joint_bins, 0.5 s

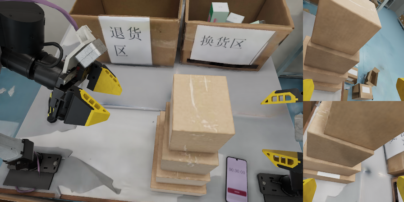R joints 82 55 86 -62 6 -31, 50 -234 385, 21 83 -52, 87 8 48, 94. L joints -70 85 110 -52 31 -19, 57 87 437, -22 -89 -40, -86 -2 51, 93. Camera -115 -19 739, 51 7 -86, 9 -100 -3

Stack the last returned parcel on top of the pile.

128 128 128 128 128 128 254 128 128 128 128 128 128 255
